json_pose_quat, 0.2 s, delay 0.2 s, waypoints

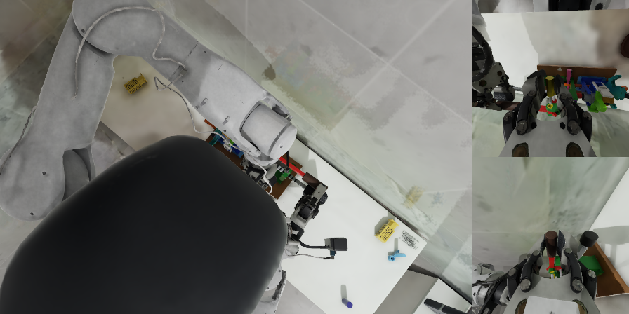R 350 -150 152, 100 5 -4, -3 -8 -100, 22. L 258 -17 149, -25 -18 -95, -5 98 -17, 14. Camera 156 -38 994, 14 12 -98, 65 -76 0
{"right": {"position": [0.350, -0.150, 0.152], "rotation": [0.485, -0.540, 0.476, -0.496], "gripper": 0.022}, "left": {"position": [0.258, -0.017, 0.149], "rotation": [0.126, 0.014, -0.988, 0.089], "gripper": 0.014}}

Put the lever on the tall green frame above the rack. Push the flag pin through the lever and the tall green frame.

{"right": {"position": [0.350, -0.151, 0.151], "rotation": [0.483, -0.540, 0.476, -0.498], "gripper": 0.000}, "left": {"position": [0.262, -0.017, 0.150], "rotation": [0.123, 0.007, -0.989, 0.087], "gripper": 0.000}}
